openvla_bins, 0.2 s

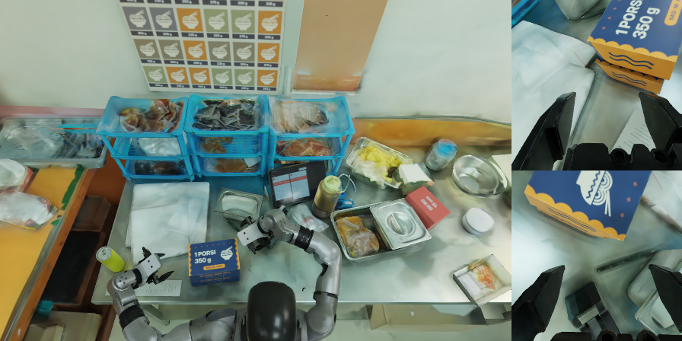R -27 235 1058, -47 49 73, -50 -83 24, 81. L -299 313 1016, 58 -8 81, 53 79 -30, 59. Camera 1131, 1 -57 -82

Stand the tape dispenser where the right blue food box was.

152 114 140 146 151 97 255 120 129 124 132 118 121 187
